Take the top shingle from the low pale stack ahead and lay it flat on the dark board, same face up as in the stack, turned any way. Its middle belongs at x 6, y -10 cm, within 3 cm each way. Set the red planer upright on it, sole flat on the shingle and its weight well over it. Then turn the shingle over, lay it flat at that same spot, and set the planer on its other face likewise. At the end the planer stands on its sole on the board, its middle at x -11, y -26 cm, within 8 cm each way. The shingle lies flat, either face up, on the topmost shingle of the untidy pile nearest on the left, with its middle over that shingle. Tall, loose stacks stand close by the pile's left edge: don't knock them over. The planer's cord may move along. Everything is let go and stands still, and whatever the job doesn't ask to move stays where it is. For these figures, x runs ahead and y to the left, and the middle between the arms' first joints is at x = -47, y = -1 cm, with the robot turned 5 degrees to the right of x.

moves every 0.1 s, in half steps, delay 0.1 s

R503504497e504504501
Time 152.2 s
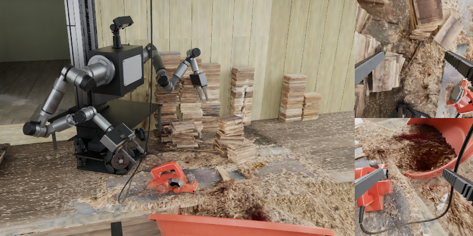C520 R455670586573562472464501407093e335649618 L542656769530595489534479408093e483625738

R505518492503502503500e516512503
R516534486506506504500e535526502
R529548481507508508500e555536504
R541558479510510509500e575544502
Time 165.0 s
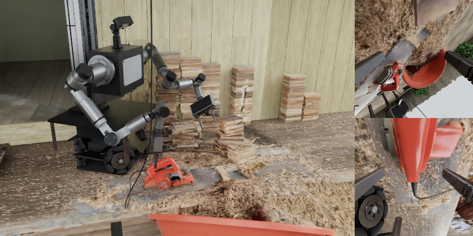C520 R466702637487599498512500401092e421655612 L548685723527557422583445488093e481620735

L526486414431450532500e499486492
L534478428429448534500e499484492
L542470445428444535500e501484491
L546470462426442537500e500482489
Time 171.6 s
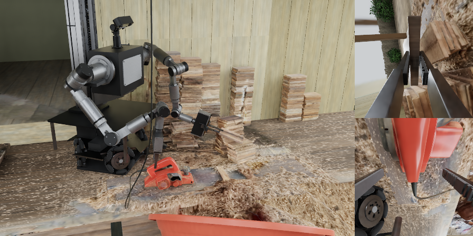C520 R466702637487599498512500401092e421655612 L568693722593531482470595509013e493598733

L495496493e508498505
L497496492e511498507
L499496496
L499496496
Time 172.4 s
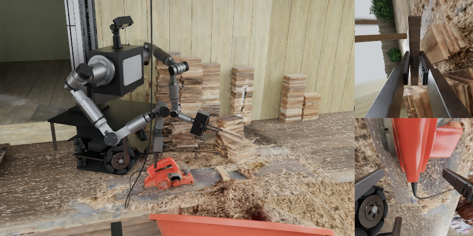C520 R466702637487599498512500401092e421655612 L567692720593531483470595509013e494597733

L497496497e512500509
L499496498
L499496496
L499498496
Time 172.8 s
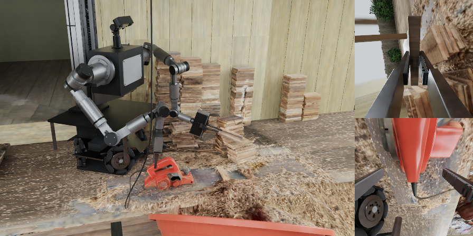C520 R466702637487599498512500401092e421655612 L567691719594531483470595509013e495597734

L499498496
L498496494
L499498496e509500507
Le509502507
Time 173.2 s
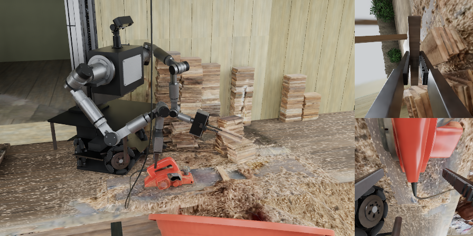C520 R466702637487599498512500401092e421655612 L566691718593531483470595508013e495596734

hold
hold
hold
hold
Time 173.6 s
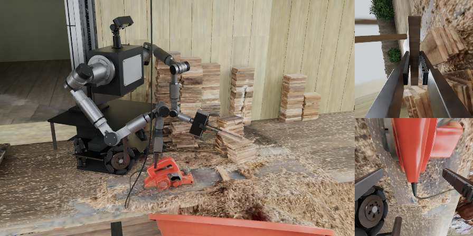C520 R466702637487599498512500401092e421655612 L566691718594531482470595509013e495597734

hold
L502500495499504498490e500504500
L509500478497512497490e496512499
L513504455496522495490e491520499
L512508434495532493490e489530500
L504514416494542494490e485536501
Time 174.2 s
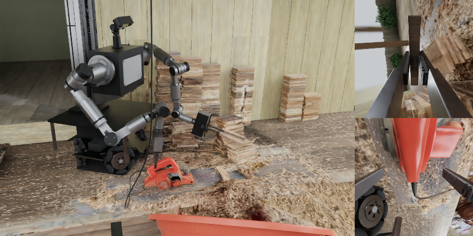C520 R466702637487599498512500401092e421655612 L569691710591526468476597509013e494600734

L490522402497552497490e481540500
L470532394502558499490e479542501
L449542393505560502490e479542501
L430552402510562505490e478540504
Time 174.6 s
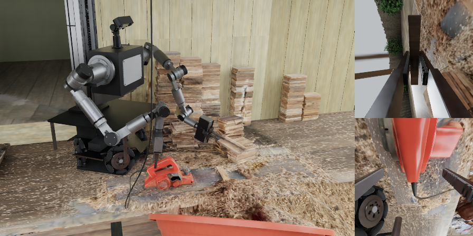C520 R466702637487599498512500401092e421655612 L564696687571525434482597517013e490608735

L416560416515560507490e478538504
L410564433518554508490e480534503
L412562451519548506490e482530504
L425554468518540504490e484524504
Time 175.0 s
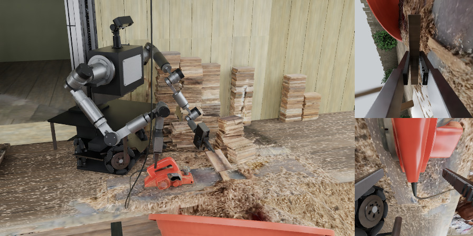C520 R466702637487599498512500401092e421655612 L546709672537538415488592536013e486615735

L442542481515528505490e488518502
L464526490510516503490e492510503
L488510496503506501490e499506503
hold
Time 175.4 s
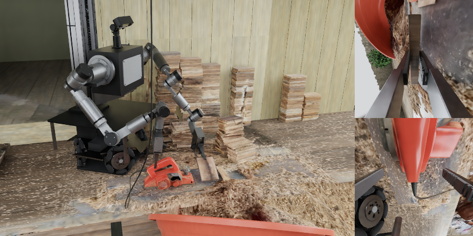C520 R466702637487599498512500401092e421655612 L537715669524545414491589544013e484618736

hold
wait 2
L500512500
L500524500
L501530504502502499490
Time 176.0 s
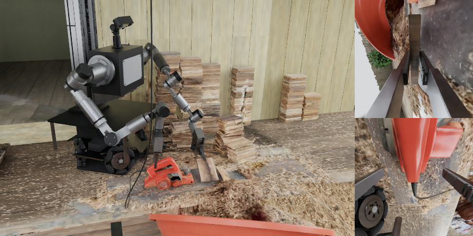C520 R466702637487599498512500401092e421655612 L537718669524544414491590544013e485620737

L501518502
L499508503503500501514
L499504503
L501506502504500501512
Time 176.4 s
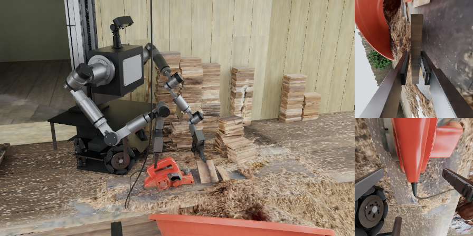C520 R466702637487599498512500401092e421655612 L538720669524546414491589545026e485622739

L500506500
L500506500505500502518
L500506500508498504517e509482495
L501506497508500504524e509482495
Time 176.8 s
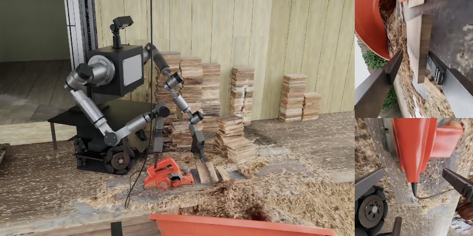C520 R466702637487599498512500401092e421655612 L537722670524550416489587548045e485621738

L503506497508500504516
L503508497510500503523
L502510493510500503516
L504510492508500504524
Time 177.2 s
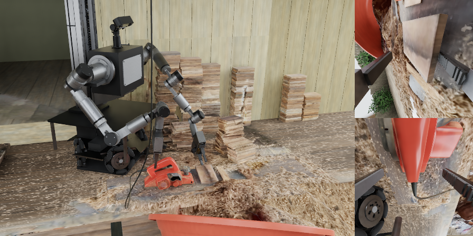C520 R466702637487599498512500401092e421655612 L538723669522555420486583553076e486618737

L504510492508500504517
L499506504504500501508
L495502517
L493500522e508488499
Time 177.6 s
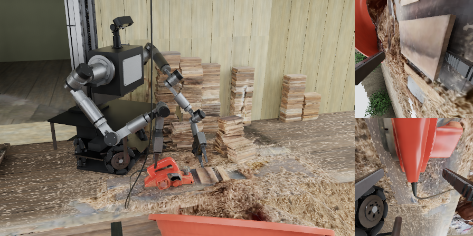C520 R466702637487599498512500401092e421655612 L537724669521558421486582556092e486617736

L494500524e511488500
L496500523
L495500521
L496488518500500500487
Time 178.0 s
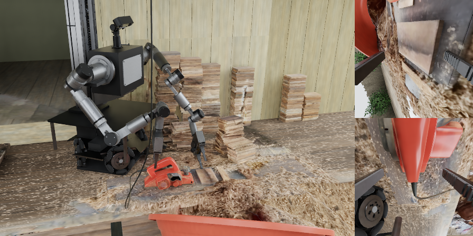C520 R466702637487599498512500401092e421655612 L536724674521558421485582556092e486615736

L497474516500500500487
L498466511500500500480
L497468510500500500485
L497468510500502500479
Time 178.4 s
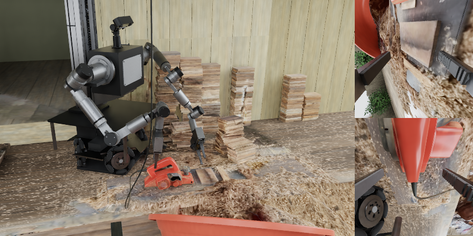C520 R466702637487599498512500401092e421655612 L536718677522558421485582556065e485610733

L495468510500502500484
L498480507500500500492
L500494500e506488500
Le507494502
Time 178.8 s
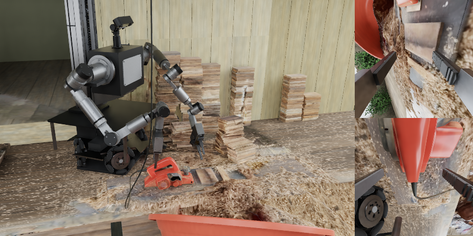C520 R466702637487599498512500401092e421655612 L535714678521558421485582556055e485607731

hold
hold
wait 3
L498500501501500497500e497500499
L497502497502504495500e497500499
